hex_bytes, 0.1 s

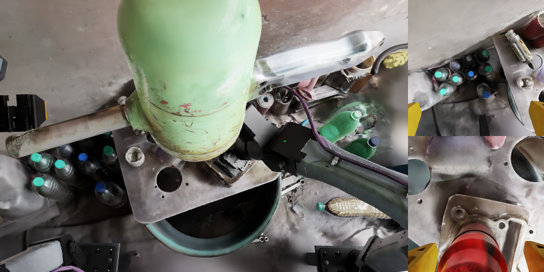R 58 708 235, -39 88 26, 55 -1 84, 72. L -370 517 250, 1 88 47, 100 -1 0, 93. Camera 824, 0 93 36, 100 0 0

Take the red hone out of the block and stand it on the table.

800800800800800800A74800800800800800800000
